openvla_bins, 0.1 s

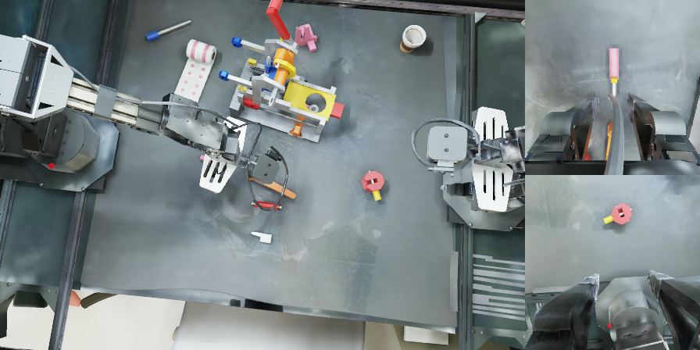R 312 -6 688, -24 16 96, 11 -98 19, 49. L -86 -25 902, -1 18 98, 35 -92 17, 31. Camera 919, 1 -19 -98

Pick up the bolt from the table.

128 128 128 128 128 128 214 128 128 130 128 128 128 129
